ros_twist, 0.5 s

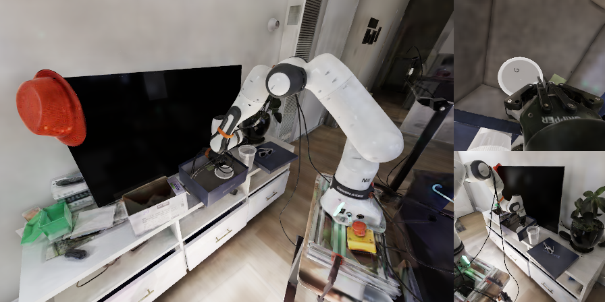R 638 -60 65, 10 -4 -99, 99 11 9, 9. Camera 147 682 742, 42 -74 -53, -86 -51 3

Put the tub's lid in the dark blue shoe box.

twist: {linear: {x: 0.029, y: 0.104, z: -0.004}, angular: {x: 0.00, y: 0.00, z: 0.00}}
gripper: {position: 0.000}
